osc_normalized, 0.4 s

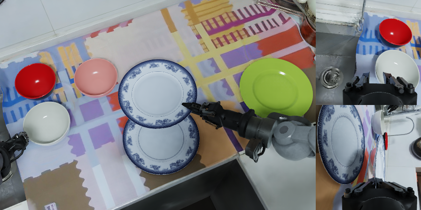R 500 -223 89, 74 60 -30, 22 20 96, 5. L 585 230 90, 57 -17 -80, 0 -98 21, 34. Camera 132 12 1004, 39 -16 -90, -39 -92 0

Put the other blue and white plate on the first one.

[-0.258, 0.088, -0.061, 0.000, -0.001, -0.001, 1.00, 0.000, 0.000, 0.000, 0.000, 0.000, 0.000, 0.23]
